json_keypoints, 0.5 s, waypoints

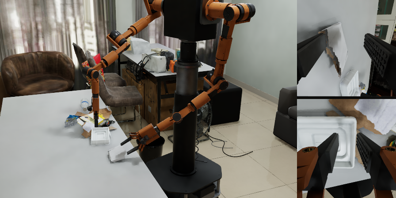R 552 -210 83, -1 -9 -100, -46 -89 8, 27. L 565 145 71, 77 -39 -50, 44 -23 87, 56. Base. Camera 1366 1447 910, -56 -76 -34, -81 59 0
{"right": {"points": [553.2, -199.4, 203.0, 562.9, -188.8, 81.5, 541.3, -230.8, 85.4]}, "left": {"points": [471.8, 191.4, 131.0, 581.6, 136.1, 103.8, 547.7, 154.0, 37.8]}, "base": [0.0, 0.0, 0.000]}

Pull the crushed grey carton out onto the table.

{"right": {"points": [550.0, -199.4, 271.8, 559.7, -189.1, 150.2, 537.5, -232.5, 154.6]}, "left": {"points": [414.8, 216.4, 173.8, 524.3, 160.6, 145.2, 488.8, 179.7, 78.5]}, "base": [0.0, 0.0, 0.001]}
